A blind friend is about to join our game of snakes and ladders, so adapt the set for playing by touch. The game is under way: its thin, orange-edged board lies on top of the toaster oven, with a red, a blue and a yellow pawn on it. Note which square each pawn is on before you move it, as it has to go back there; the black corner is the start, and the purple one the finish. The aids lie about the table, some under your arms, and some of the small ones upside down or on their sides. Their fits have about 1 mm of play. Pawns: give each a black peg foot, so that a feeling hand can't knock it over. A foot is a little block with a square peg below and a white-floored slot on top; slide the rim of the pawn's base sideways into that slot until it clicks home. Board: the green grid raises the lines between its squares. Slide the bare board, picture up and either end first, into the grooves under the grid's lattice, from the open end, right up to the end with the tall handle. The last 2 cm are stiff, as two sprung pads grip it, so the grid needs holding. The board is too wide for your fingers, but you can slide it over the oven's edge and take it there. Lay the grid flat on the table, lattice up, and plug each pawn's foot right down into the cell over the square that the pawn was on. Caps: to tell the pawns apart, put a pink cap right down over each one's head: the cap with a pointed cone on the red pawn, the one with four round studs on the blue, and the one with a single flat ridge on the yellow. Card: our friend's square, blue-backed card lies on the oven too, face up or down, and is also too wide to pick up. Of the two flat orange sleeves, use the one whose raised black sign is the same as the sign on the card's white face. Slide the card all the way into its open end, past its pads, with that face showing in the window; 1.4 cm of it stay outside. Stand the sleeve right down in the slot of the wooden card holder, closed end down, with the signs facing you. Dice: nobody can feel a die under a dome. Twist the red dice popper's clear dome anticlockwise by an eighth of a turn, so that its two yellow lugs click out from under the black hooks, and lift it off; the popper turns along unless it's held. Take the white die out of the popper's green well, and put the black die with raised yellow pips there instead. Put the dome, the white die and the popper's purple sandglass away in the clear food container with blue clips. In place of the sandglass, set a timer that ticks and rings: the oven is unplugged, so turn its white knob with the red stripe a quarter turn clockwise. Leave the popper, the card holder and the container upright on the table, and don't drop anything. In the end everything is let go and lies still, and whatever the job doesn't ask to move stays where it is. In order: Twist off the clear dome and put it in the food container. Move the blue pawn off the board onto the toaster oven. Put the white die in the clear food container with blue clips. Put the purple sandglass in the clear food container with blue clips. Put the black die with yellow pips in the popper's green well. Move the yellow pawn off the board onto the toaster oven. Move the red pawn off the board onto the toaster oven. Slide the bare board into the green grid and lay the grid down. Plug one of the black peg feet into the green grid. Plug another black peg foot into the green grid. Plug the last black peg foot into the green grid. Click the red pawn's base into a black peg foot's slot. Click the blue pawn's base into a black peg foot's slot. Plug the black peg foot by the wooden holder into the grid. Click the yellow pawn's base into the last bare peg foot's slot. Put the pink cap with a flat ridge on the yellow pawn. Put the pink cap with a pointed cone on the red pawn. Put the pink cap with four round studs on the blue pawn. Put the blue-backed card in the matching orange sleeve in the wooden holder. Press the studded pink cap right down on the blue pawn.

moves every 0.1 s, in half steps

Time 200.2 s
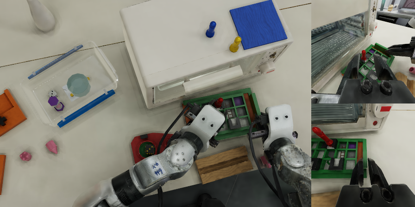C575 R561699296485564575598498521009e589658226 L538687298559537572578500437028e472673244

L521392459491502495500
L501384488491496495500
L487386506488492494500
L475390527489486496500
L470396539490484498500
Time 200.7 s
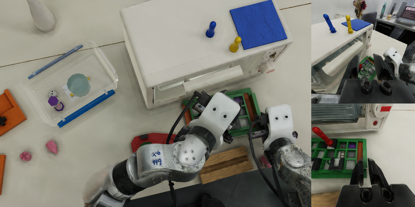C575 R561699296485564575598498521009e589658226 L538660298556536575581496441028e478663252

L464408555492480502500e530428535
L465414565495476504500e525420530
L464442574498476505500
L463468577499478507500
L466486573500480504500
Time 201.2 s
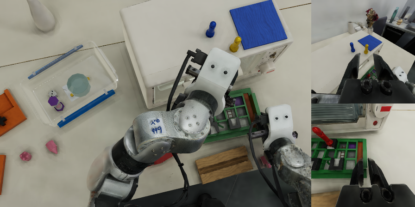C575 R561699296485564575598498521009e589658226 L532644312544538582589498454028e482649258

L477490550502486504500
L481508540501490502500
L482518533501494502500
L481520531501494502500
L484520527
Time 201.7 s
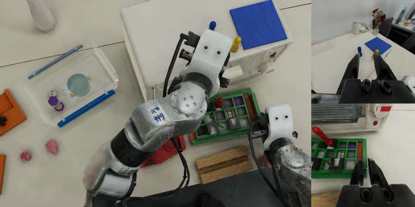C575 R561699296485564575598498521009e589658226 L529646319539538584591499458028e481646258

L486518522
L487514519
L488512517501496502500
L488512517
L488512517
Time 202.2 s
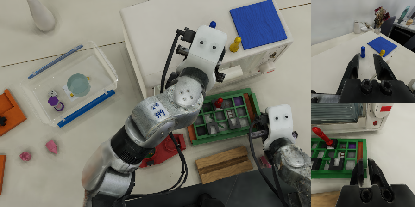C575 R561699296485564575598498521009e589658226 L528649323538538585591499460028e481646258

L489510514
L490506511
L490504507
L491502504
L493500503
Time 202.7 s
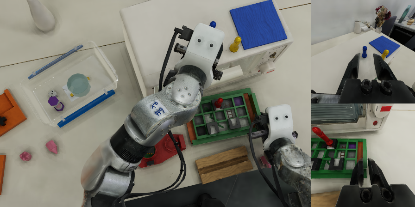C575 R561699296485564575598498521009e589658226 L527651324537538585592499460028e480646258

L495498503
L495498503
L496498502
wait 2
L501510511
L502518519500498500500
L504520522
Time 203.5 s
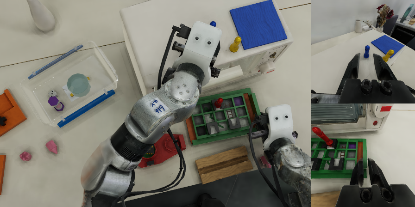C575 R561699296485564575598498521009e589658226 L527653326536539585592499461028e481646258

L507516519
L503508512
L505506511
L508502512
L507504514
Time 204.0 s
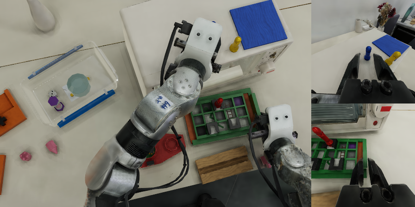C575 R561699296485564575598498521009e589658226 L527655329536538585592499462028e483645258

L507506514
L507506514
L507502510
L503500505
L503498501502500499472
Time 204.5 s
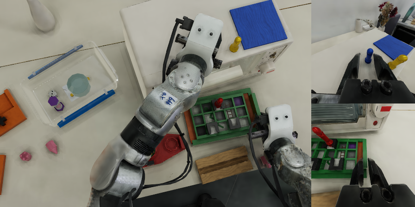C575 R561699296485564575598498521009e589658226 L528656331535539585592499462021e485644258

L504498498502502499472
L504498498502502499485
L504498498500502500490
L502500499500500500490
L500502500500500500490
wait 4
L500482500
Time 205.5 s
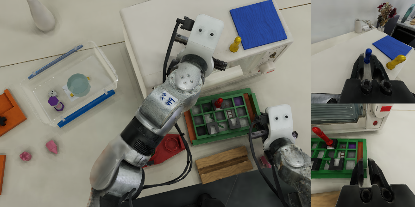C575 R561699296485564575598498521009e589658226 L528656331536538585592499461010e484644258

L500466500
L494450474
L486444447499502498490
L492462422498512496490
L502484411500520496490
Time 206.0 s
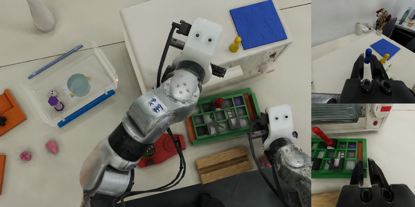C575 R561699296485564575598498521009e589658226 L526648323538537585591500460010e480645258

L505500416500520496490
L507508417501524493490
L508518419499526494490
L506524424499526494490
L511528424500530491490
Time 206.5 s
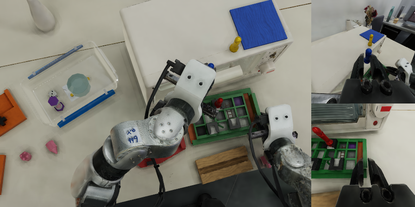C575 R561699296485564575598498521009e589658226 L527652307552536577584496445010e473657255

L512534426499532489490
L513536430499532489490
L519540432500534491490
L520546435502534490490
L516546444503530492490
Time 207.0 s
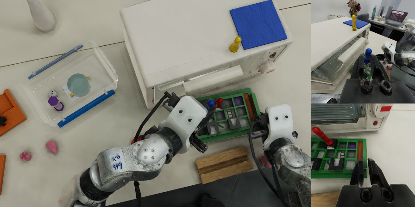C575 R561699296485564575598498521009e589658226 L529663292571532563568490428010e465668247

L521550450503530492490
L526556457502532495490
L525558464503528496490
L532562483505526502490
L536568501505522506490
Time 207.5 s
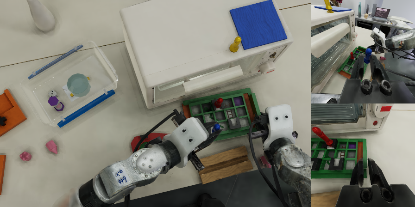C575 R561699296485564575598498521009e589658226 L534675284583530546551491414010e461672241

L534570511504518509490
L536562525502514510490
L536554538503508512490
L535550546503504512490
L520538533502502508490
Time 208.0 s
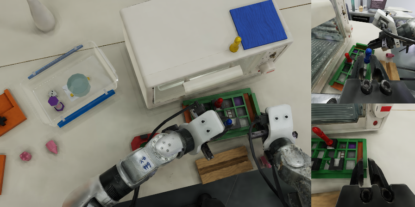C575 R561699296485564575598498521009e589658226 L542687290585536539543497410010e468672244

L515528531
L515520528
L518516529500500500490
L513516527
L510512522
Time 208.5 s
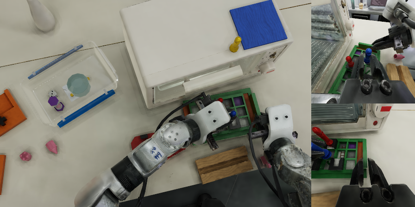C575 R561699296485564575598498521009e589658226 L545692295584537539543498410010e474670247

L510510517501498502490
L509506515
L509506514
L509506514
L508506512
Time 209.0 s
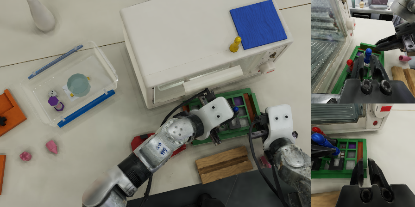C575 R561699296485564575598498521009e589658226 L547694298584538539543499410010e477669248

L504502509
L499500507
L496500506
L496500506
L496500506
L496500506
L498500505
L496500506
L495502503
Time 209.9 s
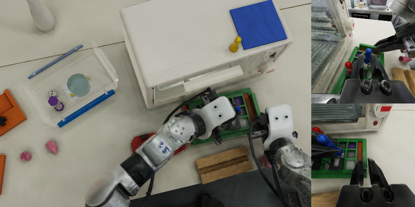C575 R561699296485564575598498521009e589658226 L548694298584537538542499409010e478669248

L495504498
L496508497
L499510494
L499512494
L500512491
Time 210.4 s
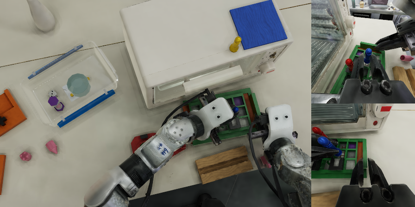C575 R561699296485564575598498521009e589658226 L547695298584538540543499410010e478670248

L502510490
L505508487
L506506488
L505508491
L504506494
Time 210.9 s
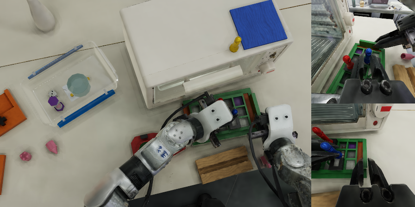C575 R561699296485564575598498521009e589658226 L547697297583538540544500410010e477671247

L504504494
L506502493
L506502493
L506500493
L505500496
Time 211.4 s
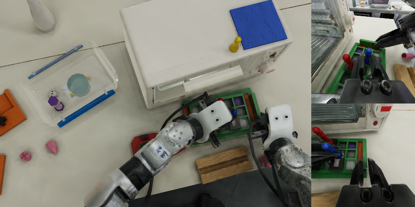C575 R561699296485564575598498521009e589658226 L547697297583538541544500410010e477671247

L505500496
L505500496
L505500496
L503500496
L500500500
L500500500500500500490
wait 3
L500494500
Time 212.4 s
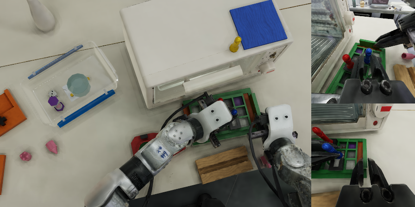C575 R561699296485564575598498521009e589658226 L547697297583538541544500410010e478671247

L501488502
L501486502
L502488504498504501490
L503492501
L501498497
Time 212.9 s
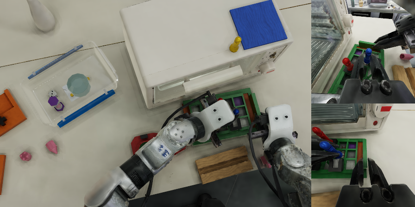C575 R561699296485564575598498521009e589658226 L548696297584539539542501409010e478670247

L498502496
L499504494
L499508494
L500512496
L500500500500500500490
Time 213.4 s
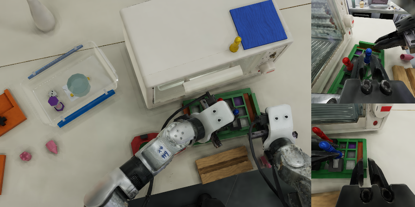C575 R561699296485564575598498521009e589658226 L548696297583538541543501410010e477671247

hold
hold
hold
hold
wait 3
L500500496
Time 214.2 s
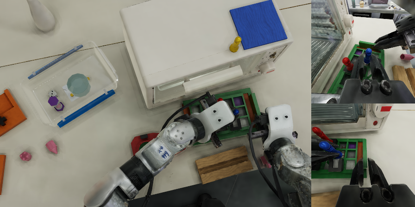C575 R561699296485564575598498521009e589658226 L548696297583538541543501410010e477671247

L501500493496502497490
L502500490
L503504488
L505504482
L505508478
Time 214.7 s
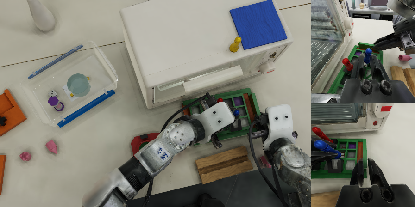C575 R561699296485564575598498521009e589658226 L548694296584536541544501410010e476671247

L504510476
L506512475494502501490
L502514477495500503490
L501518478494500505490
L499520483494500505490
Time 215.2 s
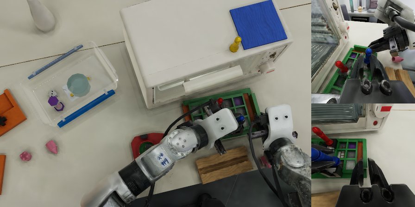C575 R561699296485564575598498521009e589658226 L550692292586534539541501409010e476672246

L494524492494498505490
L500500500500500500490
L500500500
L498504501
L497504504
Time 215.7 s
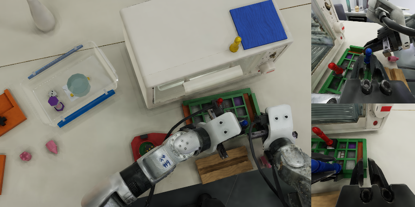C575 R561699296485564575598498521009e589658226 L552692290587534536538500408010e476672245

L494504507
L493504508
L493504508
L493504508
L492504511
L491506513
L490506516
L488506517
